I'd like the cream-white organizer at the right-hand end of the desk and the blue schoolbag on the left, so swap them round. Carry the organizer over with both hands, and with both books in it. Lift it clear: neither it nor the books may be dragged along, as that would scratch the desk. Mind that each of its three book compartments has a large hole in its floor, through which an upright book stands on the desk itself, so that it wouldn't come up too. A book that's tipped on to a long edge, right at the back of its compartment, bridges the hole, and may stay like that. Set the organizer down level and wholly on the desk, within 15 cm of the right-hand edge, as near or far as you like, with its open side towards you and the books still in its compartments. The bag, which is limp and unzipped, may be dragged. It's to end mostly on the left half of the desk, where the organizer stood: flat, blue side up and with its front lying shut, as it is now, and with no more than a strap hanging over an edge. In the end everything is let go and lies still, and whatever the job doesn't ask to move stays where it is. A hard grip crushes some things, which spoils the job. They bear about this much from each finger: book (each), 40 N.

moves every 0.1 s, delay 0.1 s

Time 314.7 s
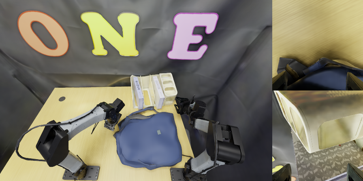C548 R578670383460528587500595470066 L463683344499598519538483591072

L510493476488489480505
L510493477489490480500
L507492477489489481500
L510490482492492484500
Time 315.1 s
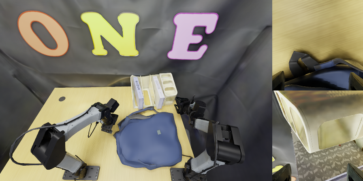C548 R578670383460528587500595470066 L460685339510599508527490596077

L512490484493493485500
L511491484493493486500
L509491484492492486500
L508490484492492486500
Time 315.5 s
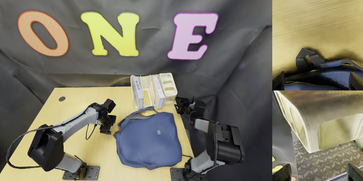C548 R578670383460528587500595470066 L459686336517599502521495598077

L509490485493492486500
L510489486494493487500
L512488489496495489500
L512488491497496490500
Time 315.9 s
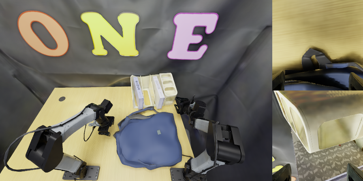C548 R578670383460528587500595470066 L458686334522598497516499599077

L512489492498496491500
L511489492498496492500
L512488493498496492500
L512488494499496492500
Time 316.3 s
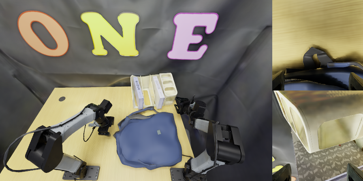C548 R578670383460528587500595470066 L458686333524597496515500599077

L510490495499497494500
L508494496499499496500
L505498496
L503499498
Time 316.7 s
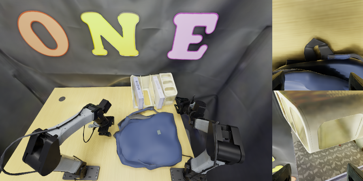C548 R578670383460528587500595470066 L460683332529596496512500599077

hold
hold
hold
L506514501
L511526501
